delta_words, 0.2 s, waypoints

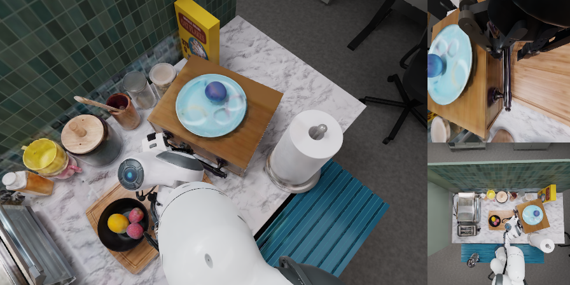R -99 853 259, 21 91 37, -42 43 -80, 47. Camera 938, -1 94 35, 100 1 0

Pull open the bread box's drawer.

R left 1 down 7 away 6 tipleft 1 close 1
